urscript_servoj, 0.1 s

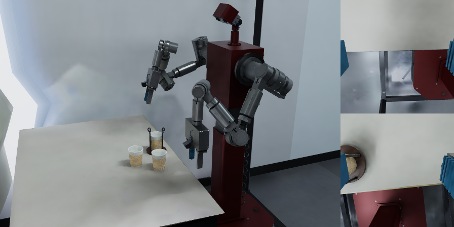R joints 164 -96 46 95 50 -129 -100, 403 -179 229, 28 7 -96, -14 -98 -11, 72. L joints -121 -77 110 -117 -35 137 -38, 366 383 133, 0 -3 -100, -1 -100 3, 74. Camera 946 1680 857, -32 -88 -34, -94 34 0
servoj([2.8577, -1.6736, 0.7989, 1.6499, 0.8801, -2.2582, -1.7413]) # right
rq_move(7) # right
servoj([-2.1165, -1.3384, 1.9265, -2.0355, -0.6121, 2.3918, -0.6656]) # left
rq_move(0) # left

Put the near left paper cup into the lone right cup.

servoj([2.8762, -1.6463, 0.8298, 1.6943, 0.8975, -2.3021, -1.7424]) # right
rq_move(0) # right
